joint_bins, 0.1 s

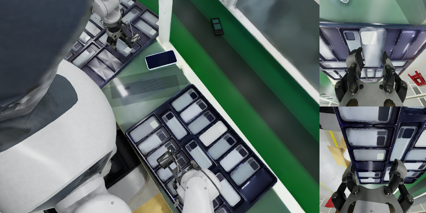R joints -12 2 -9 -136 -45 -41 56, 217 -294 107, 2 11 -99, 100 9 3, 105. L joints 50 -14 -35 -107 31 -42 -63, 305 369 82, -4 -8 -100, -95 -30 6, 52. Camera 157 -210 889, 16 25 -96, 83 -56 0

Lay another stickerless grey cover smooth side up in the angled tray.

127 127 127 128 128 130 132 220 128 128 129 128 131 128 128 84
